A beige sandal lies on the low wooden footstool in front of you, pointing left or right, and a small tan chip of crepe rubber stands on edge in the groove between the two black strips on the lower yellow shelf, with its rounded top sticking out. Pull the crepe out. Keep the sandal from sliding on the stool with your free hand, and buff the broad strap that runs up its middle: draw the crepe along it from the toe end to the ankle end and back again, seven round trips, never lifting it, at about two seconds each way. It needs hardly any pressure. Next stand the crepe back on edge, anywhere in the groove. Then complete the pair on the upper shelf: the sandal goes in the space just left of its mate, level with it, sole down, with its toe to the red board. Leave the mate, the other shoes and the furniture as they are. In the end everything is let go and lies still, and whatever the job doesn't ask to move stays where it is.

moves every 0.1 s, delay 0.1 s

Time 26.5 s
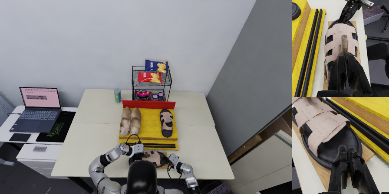C547 R536750341428543554559497581000e573728270 L504734338576565504504501400003e437717315

R502510495495500499500 L508504500498499502498
R502510495495500499500 L512505500
R502510495495501499500 L515506500499500500498
R501509495495501498500 L515508499
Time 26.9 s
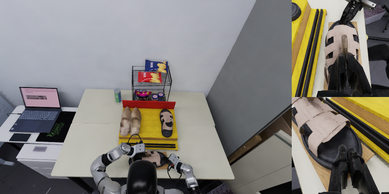C547 R536750341428543554559497581000e573728270 L507734338576565505505501400003e439717316

R501509495496501498500 L516507500500500496498
R502510495495501499500 L517507502501500493498
R502510495495501499500 L519506502500500492498
R502510495495501499500 L519506502500500493498
